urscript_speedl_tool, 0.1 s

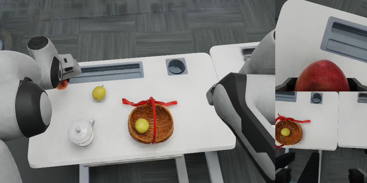R 281 645 294, 1 100 3, 99 -1 16, 78. L -334 965 526, -1 100 1, 93 0 37, 57. Camera 1056, 0 90 45, 100 0 0

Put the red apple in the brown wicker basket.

speedl(in_tool([-0.029, 0.126, 0.001, 0.00, 0.00, 0.00]), a=5) # right
rq_move(0) # right
speedl(in_tool([-0.054, 0.059, -0.046, 0.06, 0.02, -0.21]), a=5) # left
rq_move(91) # left
